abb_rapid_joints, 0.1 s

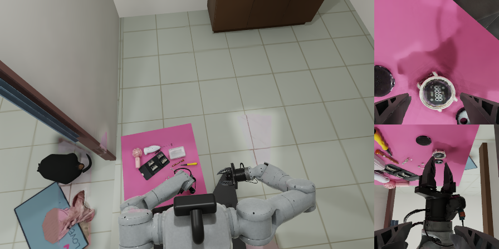R joints -59 -28 -1 -74 -140 44 -43, 230 -175 207, 0 91 -42, -100 1 1, 44. L joints 75 -71 -19 -76 62 13 -64, 220 35 38, 0 0 -100, -70 71 0, 50. Camera 23 14 1504, 40 -2 -92, -8 -100 -2
T_ROB_R: MoveAbsJ [-59.2,-27.5,-0.7,-74.2,-140.3,44.2,-42.6], vmax, fine, tool0;
T_ROB_R: g_MoveTo 43.8;
T_ROB_L: MoveAbsJ [74.6,-70.8,-19.3,-75.8,61.9,12.8,-64.2], vmax, fine, tool0;
T_ROB_L: g_MoveTo 50.2;

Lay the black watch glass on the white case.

T_ROB_R: g_MoveTo 44.2;
T_ROB_L: MoveAbsJ [74.3,-70.7,-19.5,-76.2,61.7,12.9,-64.8], vmax, fine, tool0;
T_ROB_L: g_MoveTo 50.7;
